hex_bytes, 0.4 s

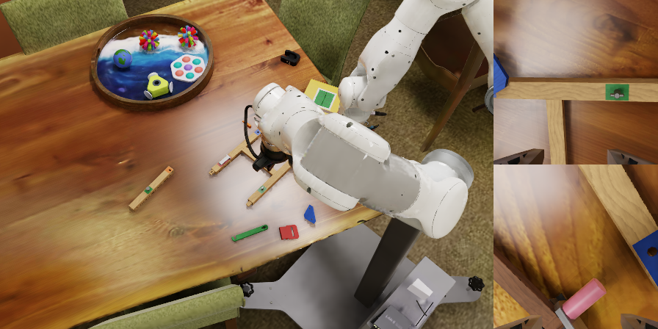R 255 1139 703, -7 100 -1, 4 -1 -100, 37. L 70 1022 619, 3 98 17, -71 14 -69, 30. Camera 1204, 0 86 51, 100 0 0

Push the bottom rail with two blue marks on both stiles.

8D085B7F77FA83C61588C800800800800800800A1E
